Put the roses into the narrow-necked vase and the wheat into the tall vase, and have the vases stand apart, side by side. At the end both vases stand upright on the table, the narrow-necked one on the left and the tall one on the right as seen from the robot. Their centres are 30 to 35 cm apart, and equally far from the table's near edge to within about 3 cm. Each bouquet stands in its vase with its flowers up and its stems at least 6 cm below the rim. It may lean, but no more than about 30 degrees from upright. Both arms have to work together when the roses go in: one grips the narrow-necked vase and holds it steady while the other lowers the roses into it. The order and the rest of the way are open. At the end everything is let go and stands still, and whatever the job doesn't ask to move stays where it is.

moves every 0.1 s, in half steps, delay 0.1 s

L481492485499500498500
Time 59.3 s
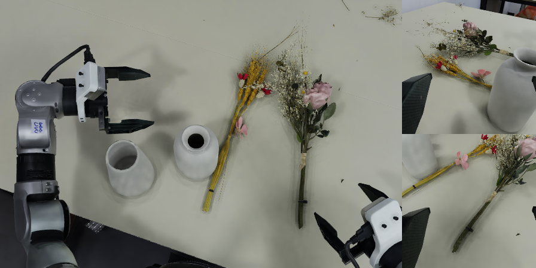C572 R552698286452545575585502553082e568691211 L479694326598516511512494401082e437692275

L461484471496502495500
L447478454498502492500
L443476447499500490500
L442478443501500489500e444494443
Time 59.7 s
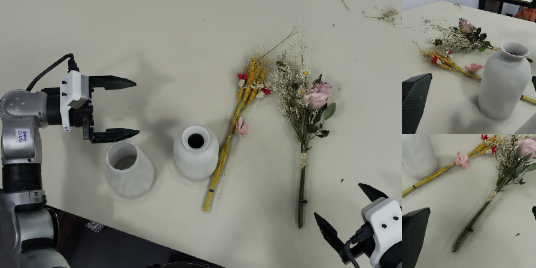C572 R552698286452545575585502553082e568691211 L471694320598515511512491401082e432692270

L463478464503500491500e458486461
L465490465508498491500
L464506459508494491500
L451510453508492493500
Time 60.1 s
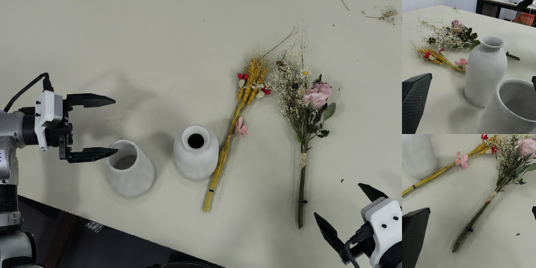C572 R552698286452545575585502553082e568691211 L463695312599512512513490401082e425692261

L466498467510494492500
L472502473511494494500e480494464
L477510476510494497500e483492466
L479514480508494498500
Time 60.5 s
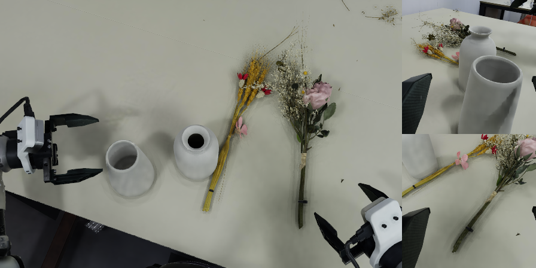C572 R552698286452545575585502553082e568691211 L458697305598509516516494401082e422694254

L485508486507494496500
L486508488506494498500
L486506488504494499500
L486506490504494499500e488488483
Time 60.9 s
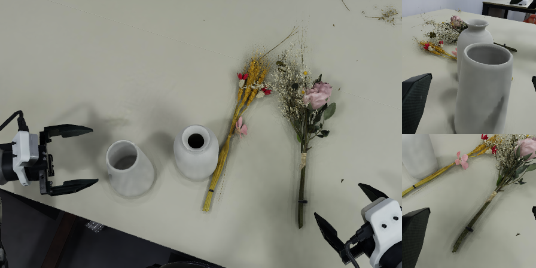C572 R552698286452545575585502553082e568691211 L456699303598507518518497402082e421694250

L486506490504494499500e489486485
L486508490
L487506494
L489504497
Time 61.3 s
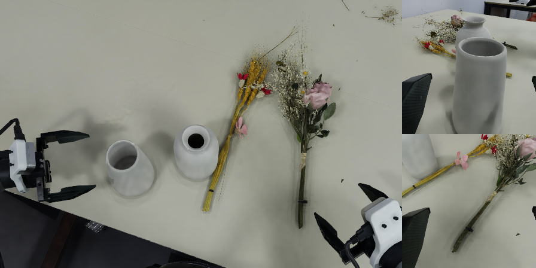C572 R552698286452545575585502553082e568691211 L455700301598507520520499402082e420693247

L491502499
L493502498
L493502498
L493500498
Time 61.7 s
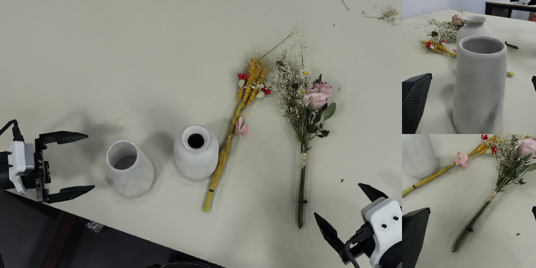C572 R552698286452545575585502553082e568691211 L454701301598507520520499402082e420693247

L494500500
L496500501
hold
hold
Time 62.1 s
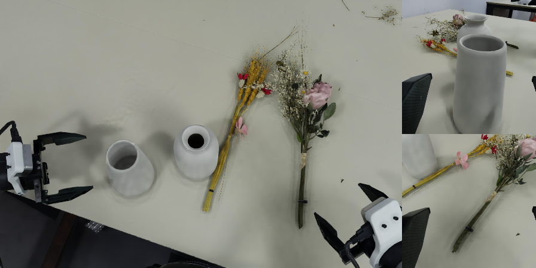C572 R552698286452545575585502553082e568691211 L454701301598507521521499402082e420693247

hold
L528508501501498497500
L556518503
L578520506502498499500
L585518510
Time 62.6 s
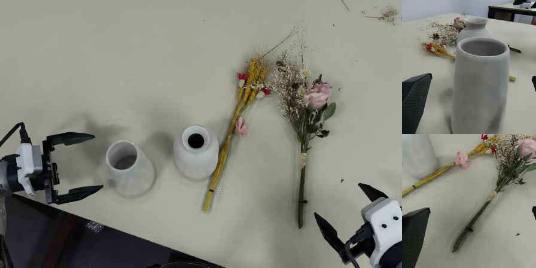C572 R552698286452545575585502553082e568691211 L461702302597504523523499403082e421695246

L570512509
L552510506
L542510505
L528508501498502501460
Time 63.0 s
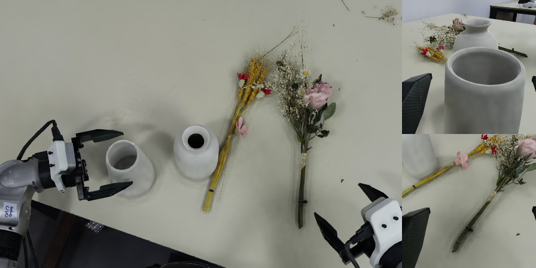C572 R552698286452545575585502553082e568691211 L471703304597504523523500403082e423697247

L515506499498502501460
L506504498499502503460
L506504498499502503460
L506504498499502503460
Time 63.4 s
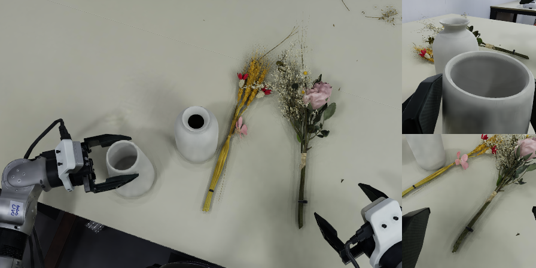C572 R552698286452545575585502553082e568691211 L472704304597504523523500403060e423698247

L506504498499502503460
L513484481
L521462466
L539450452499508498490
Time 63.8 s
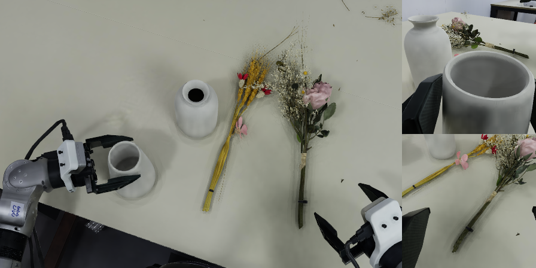C572 R552698286452545575585502553082e568691211 L474703301597508522523497403060e422697246

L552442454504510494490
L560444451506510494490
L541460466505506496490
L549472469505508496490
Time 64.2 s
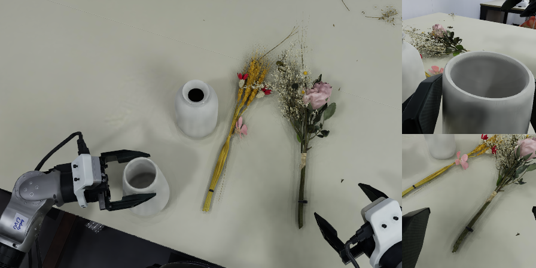C572 R552698286452545575585502553082e568691211 L483696293598507517517498401060e420694243

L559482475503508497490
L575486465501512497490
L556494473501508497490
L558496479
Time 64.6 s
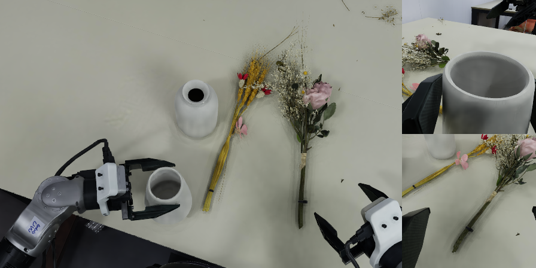C572 R552698286452545575585502553082e568691211 L493694288599506512512499401060e421695246

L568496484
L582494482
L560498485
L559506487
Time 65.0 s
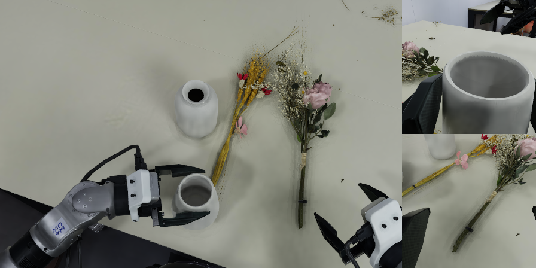C572 R552698286452545575585502553082e568691211 L505693286599505512512500401060e425699251

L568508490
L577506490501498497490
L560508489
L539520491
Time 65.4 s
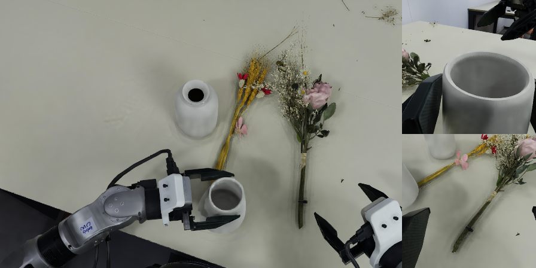C572 R552698286452545575585502553082e568691211 L516696285599506513513498401060e431703256

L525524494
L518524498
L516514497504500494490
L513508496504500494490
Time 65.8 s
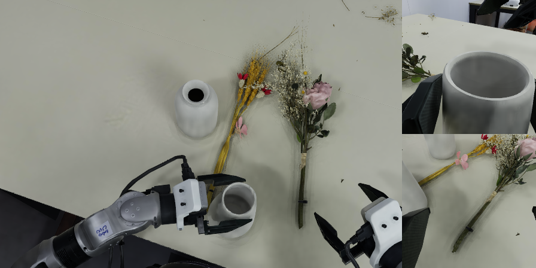C572 R552698286452545575585502553082e568691211 L519702285599508514514498401060e434706256

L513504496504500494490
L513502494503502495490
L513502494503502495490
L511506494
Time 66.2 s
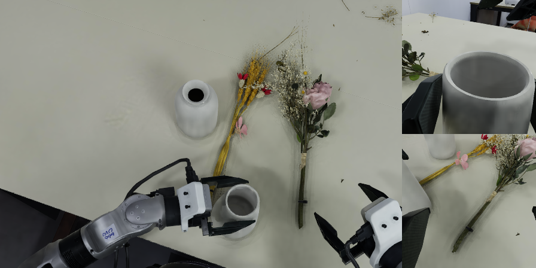C572 R552698286452545575585502553082e568691211 L521704285599507515515499401060e436707255

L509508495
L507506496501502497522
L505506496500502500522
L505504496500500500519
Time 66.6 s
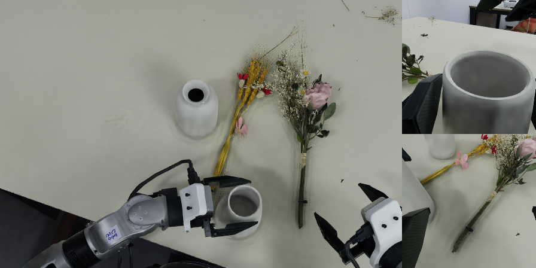C572 R552698286452545575585502553082e568691211 L521705285599506514514499401078e436708254

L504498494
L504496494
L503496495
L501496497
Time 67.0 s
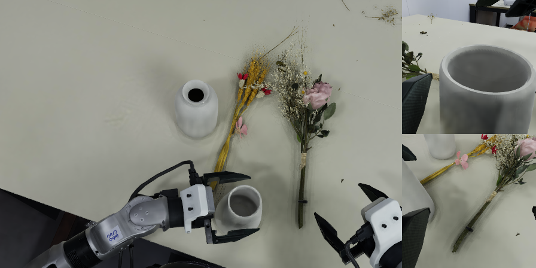C572 R552698286452545575585502553082e568691211 L522705285599505514514500401081e437708254

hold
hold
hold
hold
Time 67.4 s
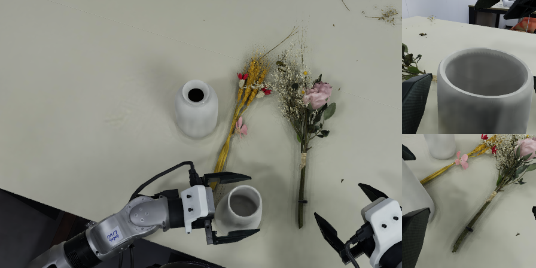C572 R552698286452545575585502553082e568691213 L522705284599505514514500401081e435708253

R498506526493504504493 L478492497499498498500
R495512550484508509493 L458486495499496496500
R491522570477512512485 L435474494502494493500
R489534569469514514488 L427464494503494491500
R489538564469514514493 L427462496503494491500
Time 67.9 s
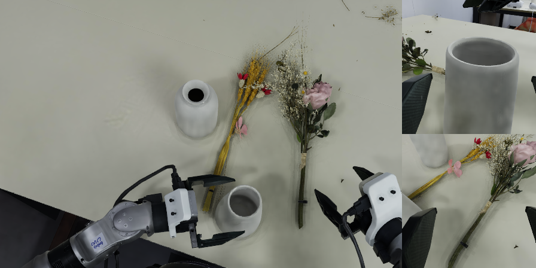C572 R551699297454548574587511547065e568690223 L512704283598505518518499402081e430705248

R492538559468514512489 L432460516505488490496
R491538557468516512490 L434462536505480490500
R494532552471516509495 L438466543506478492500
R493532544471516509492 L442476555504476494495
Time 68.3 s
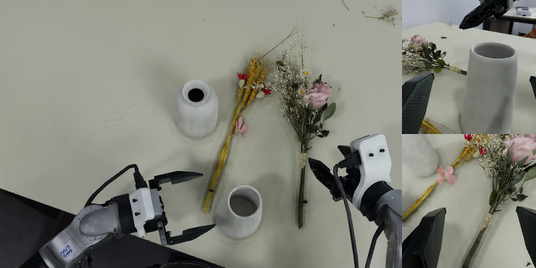C572 R549704308455557569590526536055e565688237 L500698287596499527527500404078e424700242

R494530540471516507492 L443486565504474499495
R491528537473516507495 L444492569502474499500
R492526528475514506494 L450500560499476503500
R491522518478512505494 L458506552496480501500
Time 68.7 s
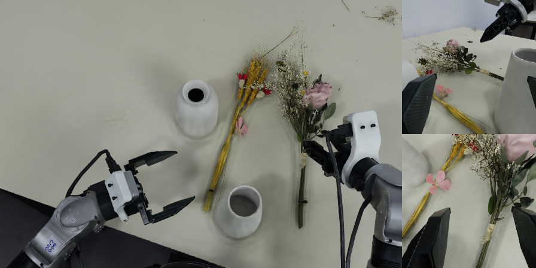C572 R548710315458565563591536522045e561685247 L492696297591498541541502409074e422698241

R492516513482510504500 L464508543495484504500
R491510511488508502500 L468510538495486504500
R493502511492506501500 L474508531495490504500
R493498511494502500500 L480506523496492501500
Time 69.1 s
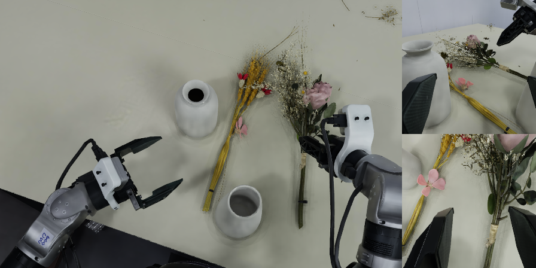C572 R547714316461570559591540513042e557684251 L487698303588500547547501412074e422698241

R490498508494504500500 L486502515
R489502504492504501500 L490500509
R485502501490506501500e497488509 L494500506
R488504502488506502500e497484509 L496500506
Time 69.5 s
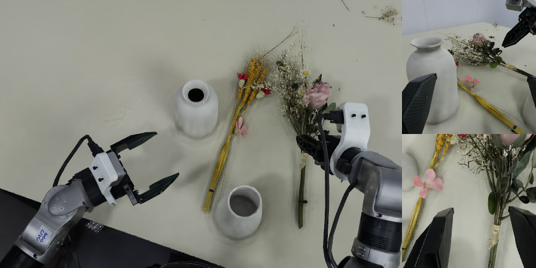C572 R547716316464574556591541505042e556683253 L486698304587501549549500413074e422698242

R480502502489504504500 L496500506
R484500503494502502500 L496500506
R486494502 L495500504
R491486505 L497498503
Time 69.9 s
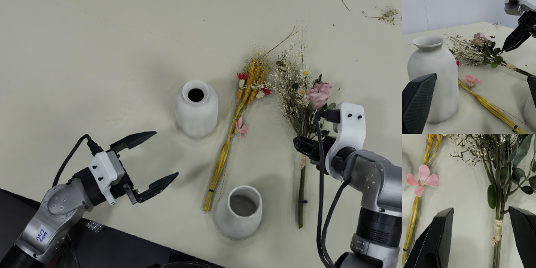C572 R545718316464577553590543500042e555682254 L486698305587501549549500413074e422698242

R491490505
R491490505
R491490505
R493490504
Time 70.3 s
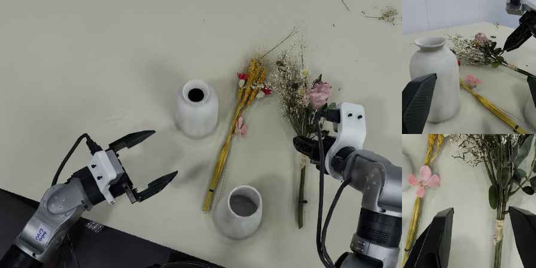C572 R545717316464577553590543500042e555682254 L485698305587501549549500413074e422698242

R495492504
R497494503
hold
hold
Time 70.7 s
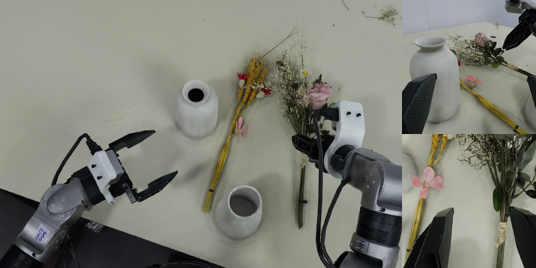C572 R544716316463576553591542502042e555682254 L485698305587501549549500413074e422698242

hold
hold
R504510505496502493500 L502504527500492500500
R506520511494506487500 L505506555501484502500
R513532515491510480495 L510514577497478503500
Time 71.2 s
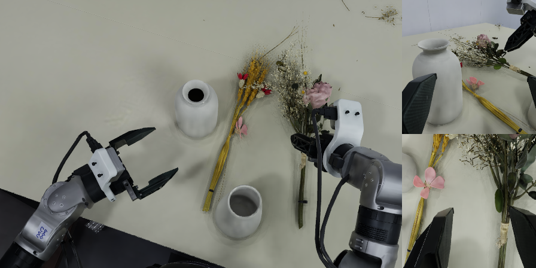C572 R544717317465578552592540501042e554681255 L486697309585499553553500415074e424699245

R518538515491510478495 L513522580496476506500
R520540517490510476500 L515524579494476506500
R518530511493508483500 L509522554496484506500
R515534508494506487500 L517520539497492503500
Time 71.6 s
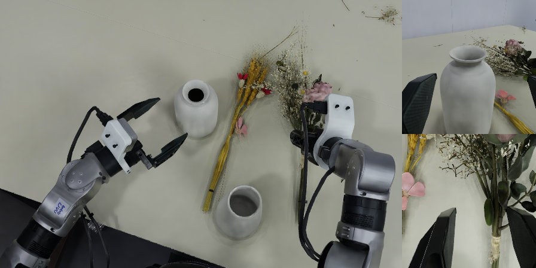C572 R545723320476584549595530494038e550680258 L489699323578502563563499422074e429702254

R515538506494504489500 L527518531
R510532505497504490500 L547512541
R511524501498502494500 L555514547
R506512500 L546512538
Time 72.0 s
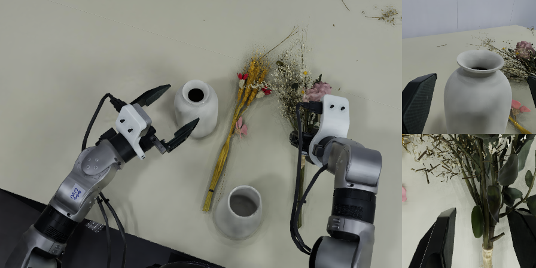C572 R546728321480585549596527492038e548679260 L495699330577501564564499423074e434704260

R507512496499500496462 L531514526497498505500
R504504499499500496462 L525510519
R504504499499500498478 L519502513501500504460
R506504498499500498485 L512502505501502504460
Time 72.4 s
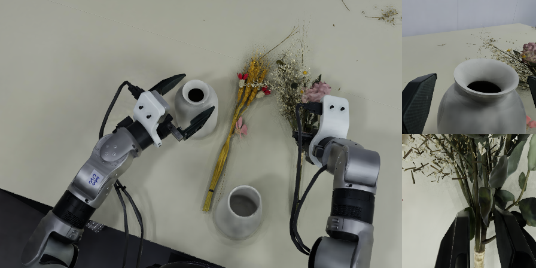C572 R546729321480585548596527492015e548679260 L500701334576503565565498424060e439704264

R504502499499500498486 L506500500503502501460
R504502499499500498487 L506502498501502502460
R504502499 L506502498501502502460
R504502499 L508502498501502502460
